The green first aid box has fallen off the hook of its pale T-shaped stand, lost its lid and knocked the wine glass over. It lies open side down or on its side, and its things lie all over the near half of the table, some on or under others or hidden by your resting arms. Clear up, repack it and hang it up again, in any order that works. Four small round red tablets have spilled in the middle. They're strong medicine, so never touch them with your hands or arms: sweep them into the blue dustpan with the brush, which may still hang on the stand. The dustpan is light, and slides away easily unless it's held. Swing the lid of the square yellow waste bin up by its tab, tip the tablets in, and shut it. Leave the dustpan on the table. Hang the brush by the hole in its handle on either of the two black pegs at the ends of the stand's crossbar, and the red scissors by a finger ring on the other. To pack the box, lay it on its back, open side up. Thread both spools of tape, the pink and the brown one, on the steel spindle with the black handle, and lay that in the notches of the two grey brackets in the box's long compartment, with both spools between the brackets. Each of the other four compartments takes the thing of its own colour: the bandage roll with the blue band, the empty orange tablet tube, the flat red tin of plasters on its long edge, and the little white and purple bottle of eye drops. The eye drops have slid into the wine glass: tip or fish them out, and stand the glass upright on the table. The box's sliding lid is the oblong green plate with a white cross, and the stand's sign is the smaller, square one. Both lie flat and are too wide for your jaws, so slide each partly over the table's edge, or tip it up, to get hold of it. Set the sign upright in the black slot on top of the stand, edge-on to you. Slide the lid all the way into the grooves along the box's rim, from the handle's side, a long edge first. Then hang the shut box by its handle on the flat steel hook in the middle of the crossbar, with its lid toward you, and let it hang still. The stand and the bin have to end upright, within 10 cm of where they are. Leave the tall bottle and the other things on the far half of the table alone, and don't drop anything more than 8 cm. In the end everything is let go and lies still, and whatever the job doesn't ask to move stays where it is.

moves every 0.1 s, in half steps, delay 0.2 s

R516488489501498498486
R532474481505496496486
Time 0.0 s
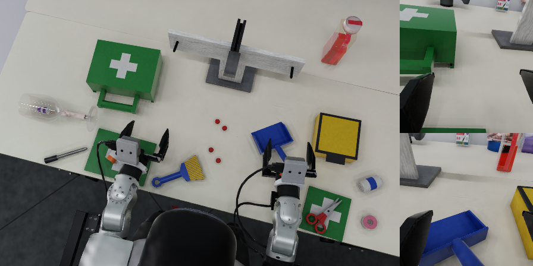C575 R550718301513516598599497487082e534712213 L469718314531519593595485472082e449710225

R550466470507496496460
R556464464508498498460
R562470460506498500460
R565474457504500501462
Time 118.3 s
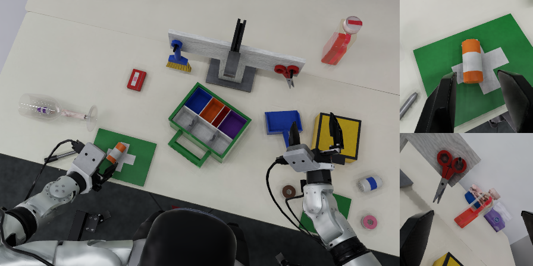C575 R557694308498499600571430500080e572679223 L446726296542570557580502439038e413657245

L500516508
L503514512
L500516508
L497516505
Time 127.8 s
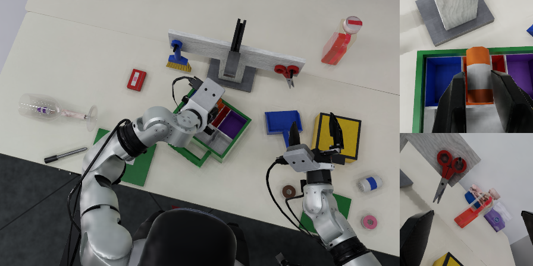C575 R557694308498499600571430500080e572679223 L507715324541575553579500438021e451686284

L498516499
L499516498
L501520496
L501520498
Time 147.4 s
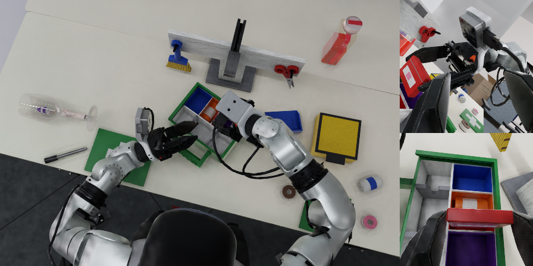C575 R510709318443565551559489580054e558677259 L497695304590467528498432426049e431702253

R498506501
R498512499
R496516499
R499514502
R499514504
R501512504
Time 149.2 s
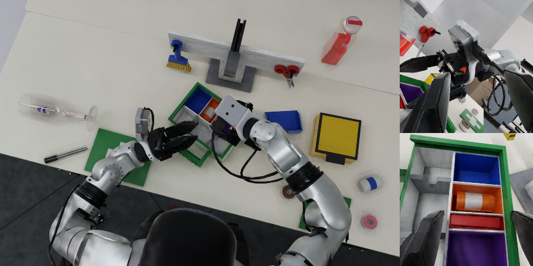C575 R510715318443565551559489580059e557680258 L497695304590467528498432426049e431702253

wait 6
R519478484
R537458469
R570460460491506498505
R582474458483508499505
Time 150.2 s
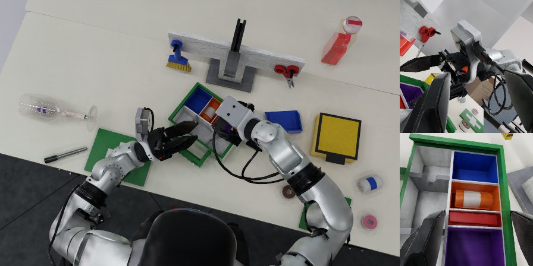C575 R514712316445565552560487579059e560678256 L497695304590467528498432426049e431702253

R608496462474518497510
R625510465470526496507
R633518463468532497500
R639520461467536495500
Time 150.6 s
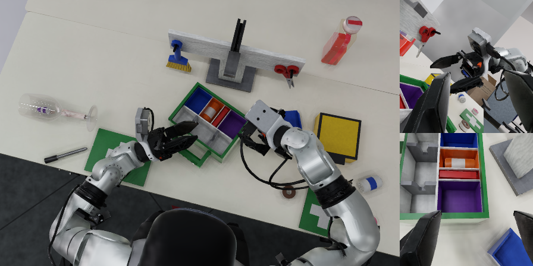C575 R532710310452573549567495574068e567672248 L497695304590467528498432426049e431702253

R637520454469538494500
R639522449471540492500
R640520444473542491500
R643522439472544489500
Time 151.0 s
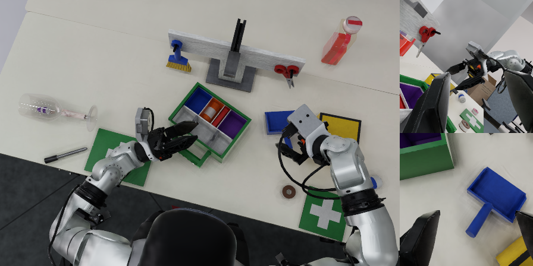C575 R554712302464582544581504559068e571668241 L497695304590467528498432426049e431702253

R643520433474548489500
R643520425475548486500
R639522418475550486500
R634524413473550487500
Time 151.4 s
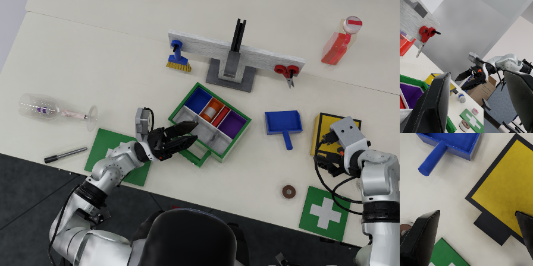C575 R577714293480590539593505535068e572665237 L497695304590467528498432426049e431702253

R616522416475546486500
R602520418478542488500
R565514442485526492500
R538508465490516494500
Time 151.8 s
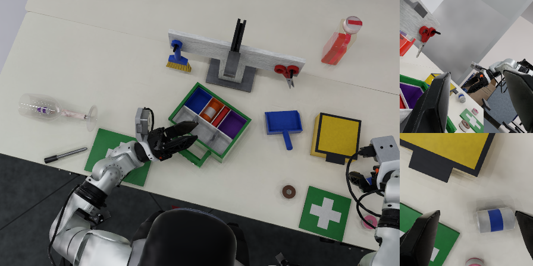C575 R595718281495595531599502510068e573665235 L497695304590467528498432426049e431702253

R517504481495506497500
R510504485495504497500
R511502487
R511502487
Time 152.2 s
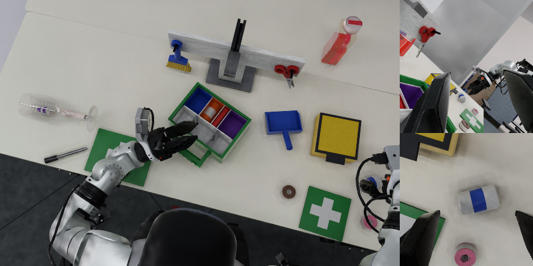C575 R599718278498596528600500505068e573665235 L497695304590467528498432426049e431702253

R509502489
R505500495
R503500497
hold
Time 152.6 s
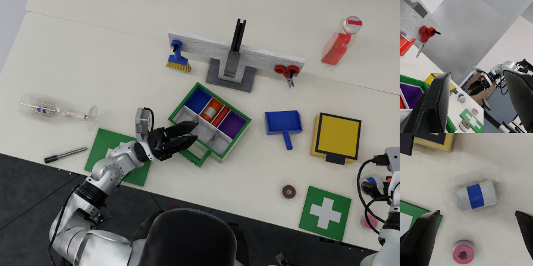C575 R600719277499596527600500504068e573665234 L497695304590467528498432426049e431702253

hold
hold
hold
R499518502500498500500
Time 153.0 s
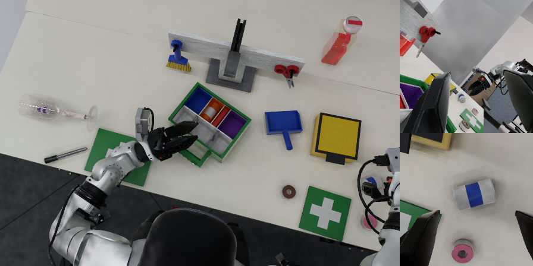C575 R600719276500596527600499504068e573665235 L497695304590467528498432426049e431702253

R499532504
R498538509502496499500
R497532513
R497524513
R495520512
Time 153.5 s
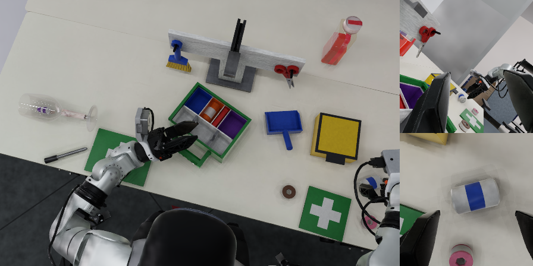C575 R600724276500597525600498505068e572667236 L497695304590467528498432426049e431702253

R496516509
R496516509
R496516509
R498516509
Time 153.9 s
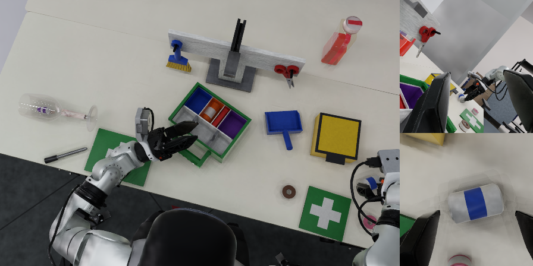C575 R600728277500597526600498506068e572670237 L497695304590467528498432426049e431702253

R498512507
R497508505501498502460
R499504502500498500460
R499502502500498500460
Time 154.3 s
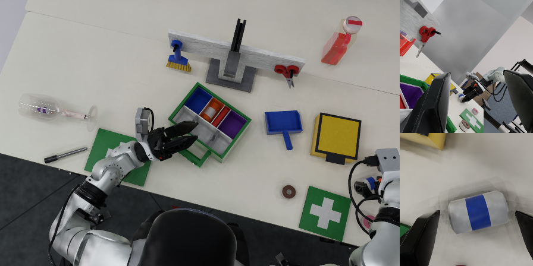C575 R600729278500596527600499505056e572671238 L497695304590467528498432426049e431702253

R496502501500498500460
R496502501500498500460
R496502501500498500460
hold
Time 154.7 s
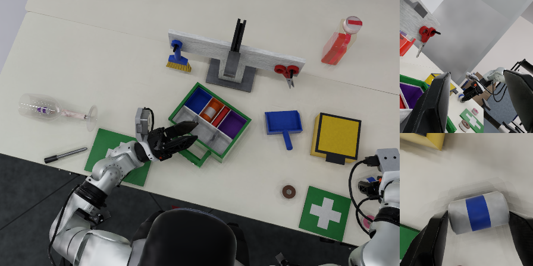C575 R600730279499596527600499506051e571671238 L497695304590467528498432426049e431702253

hold
hold
hold
R493472504503498503490 L480502512498482507518
R486442508504496505490 L461506523497462513519
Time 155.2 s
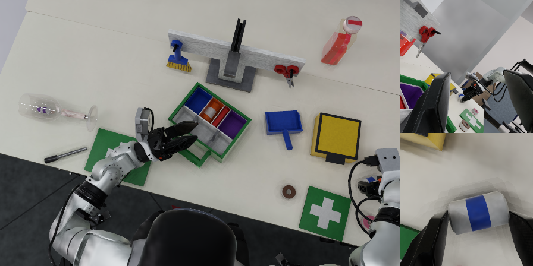C575 R600729279500596527600499506051e572670238 L497695304590467528498432426049e430702252

R459416530514486515490 L445506534496448516526
R432406548522476521490 L442504539497442518516
R404420564528466525490 L438512540491440519509
R388430575530460525490 L438516540489440520500
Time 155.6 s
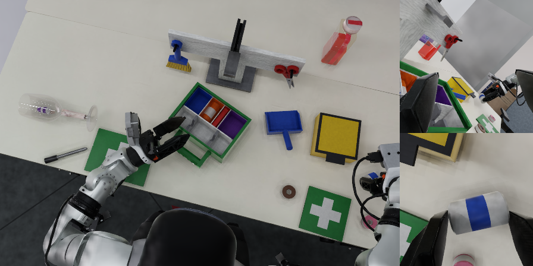C575 R595718282492594532599504513051e572666236 L489698309582477552523430433080e428702246

R376450578529458523490 L442522537486444518500
R373460581531458521490 L447528532484448519500
R367470581530458519490 L455530523483456515500
R369470580534460518490 L461528517485462513500
